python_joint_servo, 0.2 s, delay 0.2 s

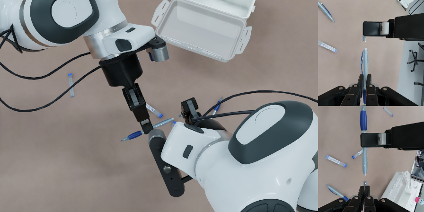R joints 42 -1 26 -143 -80 145 21, 279 -72 170, 69 17 -70, 62 35 70, 4. L joints 5 36 -58 -117 -18 127 33, 256 16 158, -62 -35 -70, -69 -18 70, 8. Camera 0 -3 799, 43 -1 -90, 0 -100 1
right.servo_j([0.731, -0.014, 0.459, -2.500, -1.388, 2.537, 0.367])
right.gripper.move(0.004)
left.servo_j([0.089, 0.634, -1.011, -2.036, -0.313, 2.210, 0.580])
left.gripper.move(0.008)

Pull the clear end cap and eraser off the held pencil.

right.servo_j([0.728, -0.029, 0.453, -2.514, -1.399, 2.555, 0.372])
right.gripper.move(0.000)
left.gripper.move(0.000)
